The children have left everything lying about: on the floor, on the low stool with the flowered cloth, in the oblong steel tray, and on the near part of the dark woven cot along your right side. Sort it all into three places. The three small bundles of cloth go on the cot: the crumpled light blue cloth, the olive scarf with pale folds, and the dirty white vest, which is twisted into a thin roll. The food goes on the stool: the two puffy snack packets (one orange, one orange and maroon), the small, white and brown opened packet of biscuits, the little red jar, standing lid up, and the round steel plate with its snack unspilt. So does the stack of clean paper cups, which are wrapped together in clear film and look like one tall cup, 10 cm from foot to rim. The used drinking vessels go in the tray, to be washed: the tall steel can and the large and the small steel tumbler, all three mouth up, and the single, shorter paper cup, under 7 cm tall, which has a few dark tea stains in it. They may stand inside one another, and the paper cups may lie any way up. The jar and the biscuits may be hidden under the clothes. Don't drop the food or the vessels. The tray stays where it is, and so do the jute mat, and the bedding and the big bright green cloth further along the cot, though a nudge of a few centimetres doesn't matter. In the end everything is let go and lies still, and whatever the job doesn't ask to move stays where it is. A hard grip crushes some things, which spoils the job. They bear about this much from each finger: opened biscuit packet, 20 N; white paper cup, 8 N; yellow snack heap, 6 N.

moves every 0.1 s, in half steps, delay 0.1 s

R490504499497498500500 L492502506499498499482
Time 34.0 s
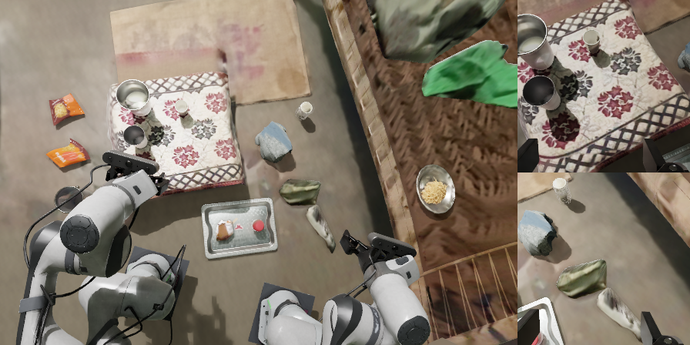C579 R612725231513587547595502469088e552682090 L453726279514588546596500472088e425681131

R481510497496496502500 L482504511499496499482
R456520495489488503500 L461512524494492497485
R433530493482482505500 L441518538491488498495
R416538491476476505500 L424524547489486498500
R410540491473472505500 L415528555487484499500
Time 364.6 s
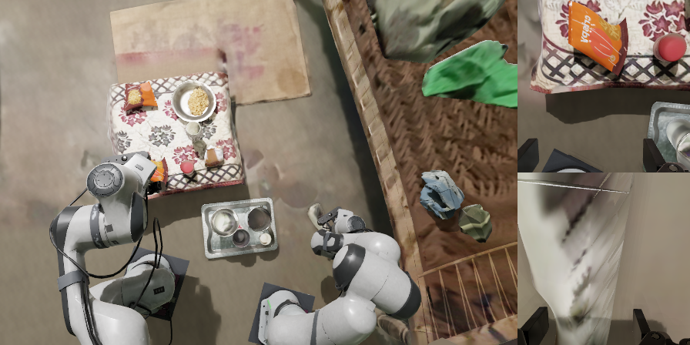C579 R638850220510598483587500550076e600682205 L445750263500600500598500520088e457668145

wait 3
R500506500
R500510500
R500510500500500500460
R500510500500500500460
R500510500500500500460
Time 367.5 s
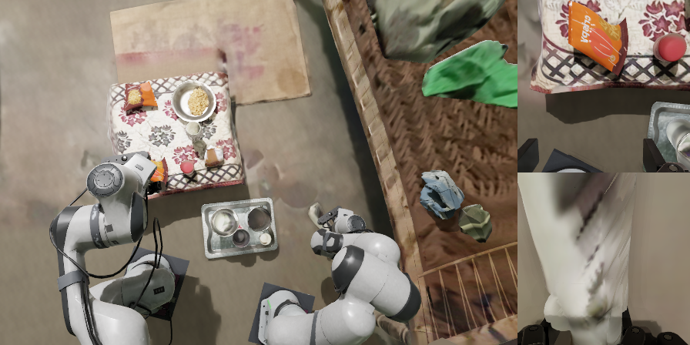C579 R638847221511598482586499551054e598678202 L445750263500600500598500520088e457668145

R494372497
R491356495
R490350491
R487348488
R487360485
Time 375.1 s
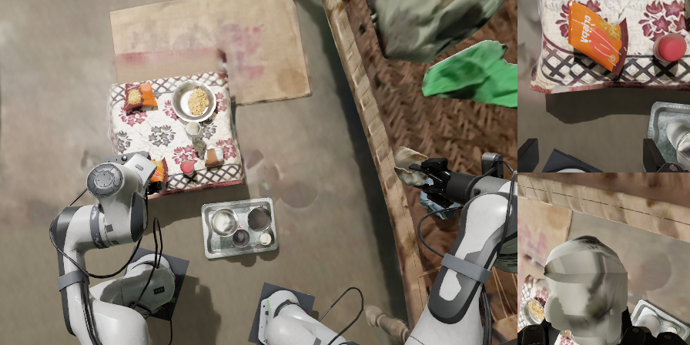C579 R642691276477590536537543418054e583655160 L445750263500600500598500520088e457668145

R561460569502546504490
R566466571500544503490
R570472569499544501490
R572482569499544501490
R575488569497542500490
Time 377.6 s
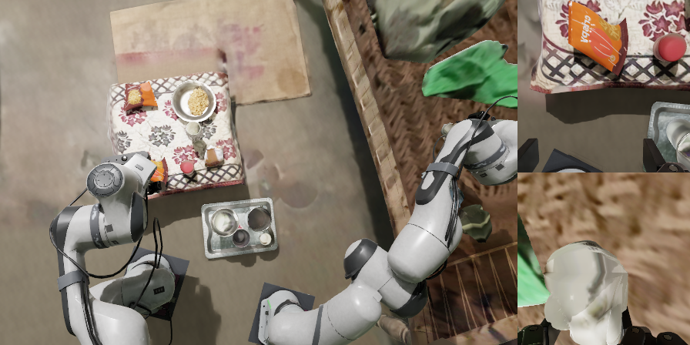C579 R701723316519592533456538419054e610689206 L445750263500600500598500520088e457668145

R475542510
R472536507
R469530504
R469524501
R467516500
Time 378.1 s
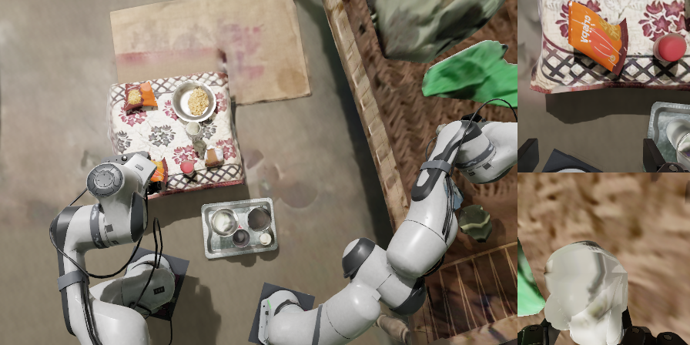C579 R702731318520592533455539420054e609689206 L445750263500600500598500520088e457668145

R467514497
R466514496499496504490
R466514496499496504490
R466508496499496504490
R467504497
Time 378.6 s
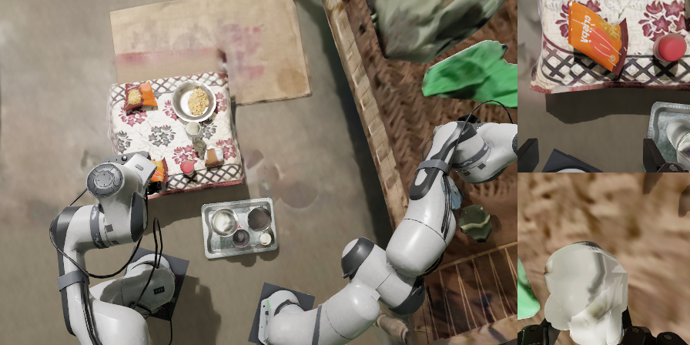C579 R702734318520592533455538419054e609689207 L445750263500600500598500520088e457668145

R467498497499496504535
R467496497499496504535
R467496497499496504535
R467496497499498504527
R471500496499498504517
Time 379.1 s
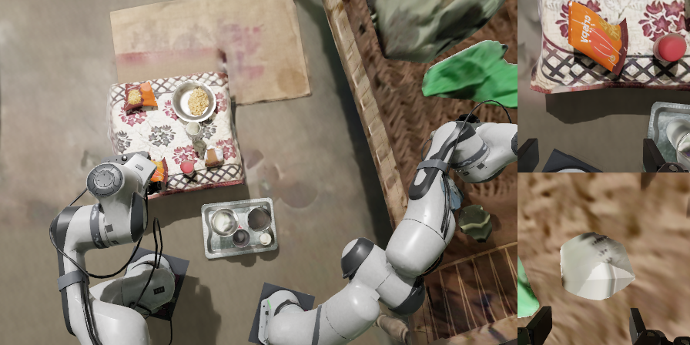C579 R701733318520592533456539419081e608688206 L445750263500600500598500520088e457668145

R480506492499498504507
R490510491
R500510492
R504506496
R504502501
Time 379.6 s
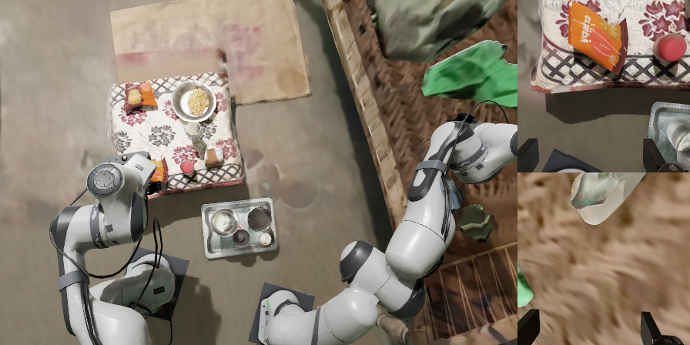C579 R698734317517593532456537418088e606686205 L445750263500600500598500520088e457668145

R503498506
R503498506
R500498506
R502498504
hold
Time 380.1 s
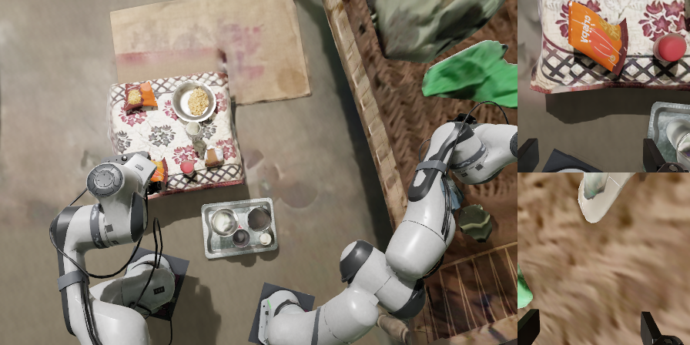C579 R698733317517593533456537419088e606685205 L445750263500600500598500520088e457668145

hold
hold
hold
hold
hold
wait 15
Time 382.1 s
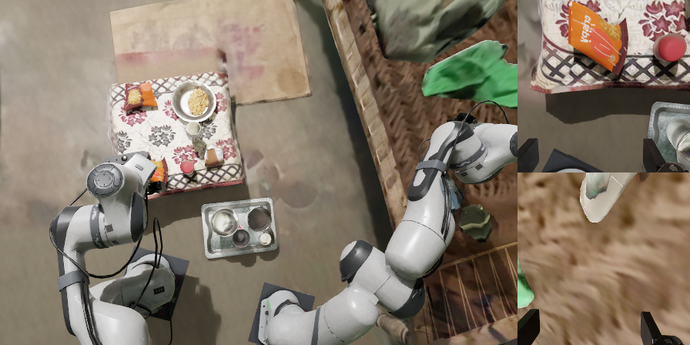C579 R698733317518593533456538419088e606686205 L445750263500600500598500520088e457668145

hold
R498492496
R495482493
R491458483
R483436474
R475408450
R467388429
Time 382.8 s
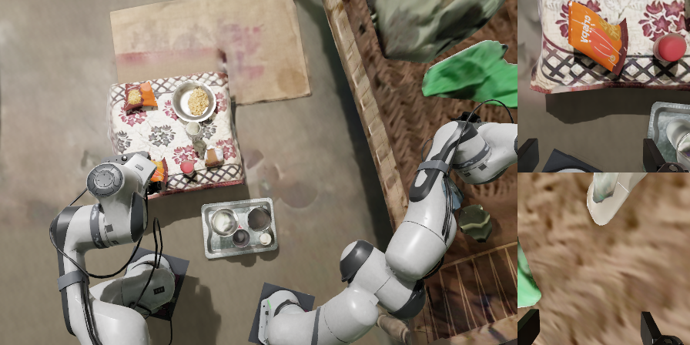C579 R698725316519592535456539419088e605682203 L445750263500600500598500520088e457668145

R463380404
R459384387
R456396376494500503500
R453408373493500505500
R452426383493498505500
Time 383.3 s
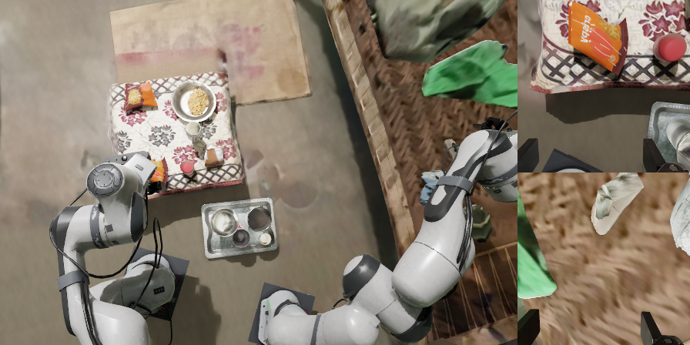C579 R696703302520592535455540420088e602674195 L445750263500600500598500520088e457668145

R453440395495498506500
R459464417496498504500
R464480435494498503500
R470500456494498503500
R475510469493498502500
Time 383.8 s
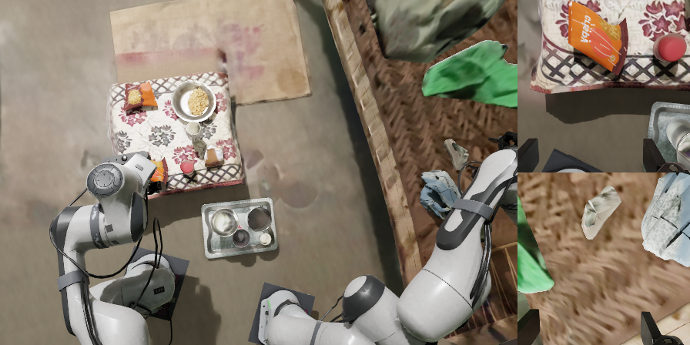C579 R693692290519592535455540420088e597666186 L445750263500600500598500520088e457668145

R478514477493498502500
R479514478494498500500
R482510478
R482508478
R485506481
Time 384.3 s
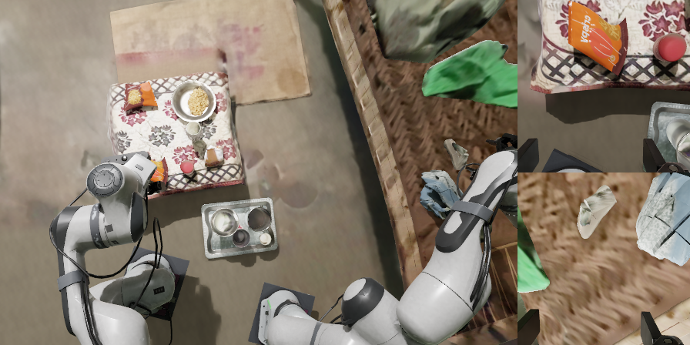C579 R691693288518592534455539419088e596665185 L445750263500600500598500520088e457668145

R488508486
R494508492
R500508500
R504504504
R506502505
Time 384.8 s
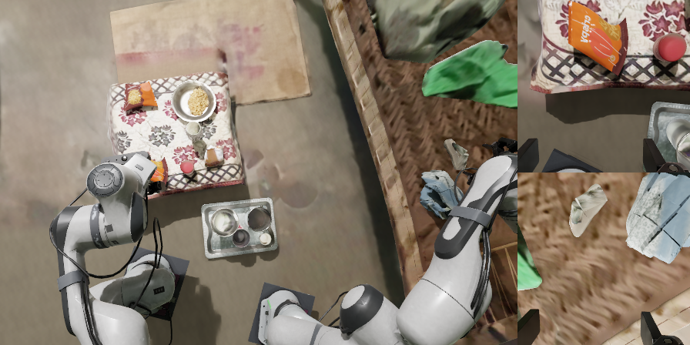C579 R689694286517593533455537419088e595663182 L445750263500600500598500520088e457668145

R505498507
R503496506
R503496506
R503498503
R503498503
R503498503
R503498503
R503498503
R503498503
R503498503
hold
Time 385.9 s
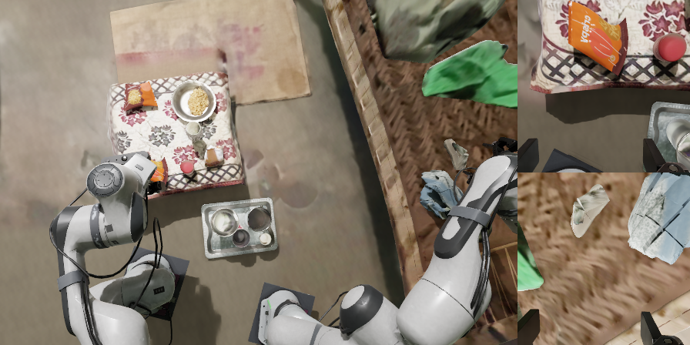C579 R690693286518592534456538419088e595663182 L445750263500600500598500520088e457668145

hold
hold
R503502500
hold
hold
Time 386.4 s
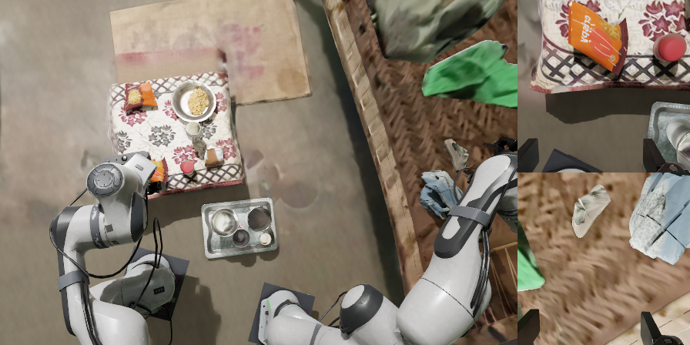C579 R690693287518592534456538419088e595663182 L445750263500600500598500520088e457668145

hold
hold
hold
hold
hold
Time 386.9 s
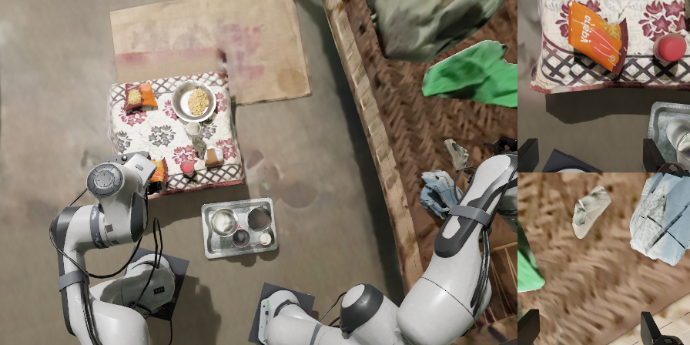C579 R690693287518592534456538419088e595663183 L445750263500600500598500520088e457668145

hold
hold
hold
hold
hold
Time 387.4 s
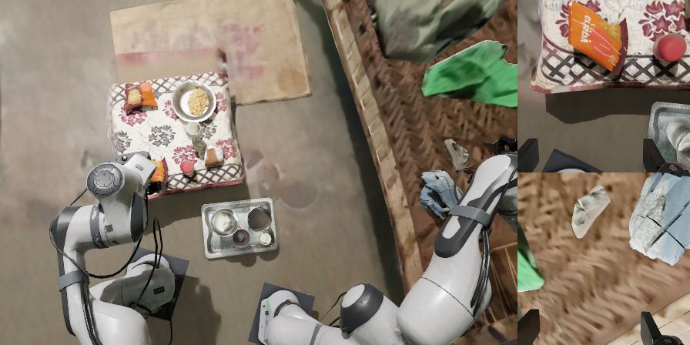C579 R690693287518593533456538419088e595663183 L445750263500600500598500520088e457668145

hold
hold
hold
hold
hold
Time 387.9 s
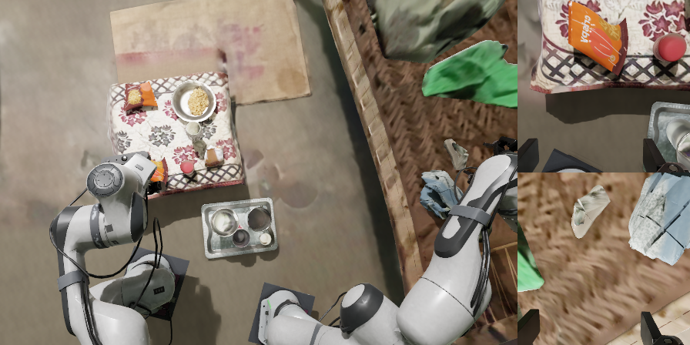C579 R690693287518593533456538419088e595663183 L445750263500600500598500520088e457668145

done
